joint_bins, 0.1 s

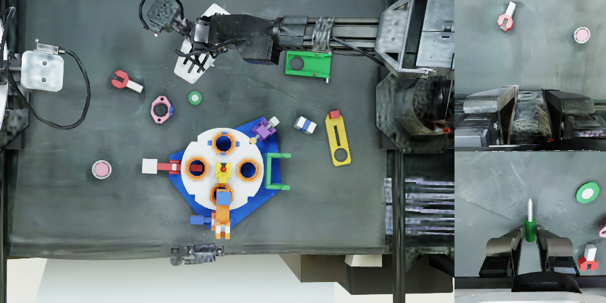R joints -12 27 2 -6 45 23, 109 23 33, 13 23 -96, -87 50 1, 15. L joints -2 -36 32 0 89 -3, -7 287 241, 0 -8 -100, -100 0 0, 26. Camera -122 0 852, 3 -6 -100, 0 -100 6

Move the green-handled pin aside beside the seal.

128 129 129 128 127 128 0 128 128 128 128 128 128 105
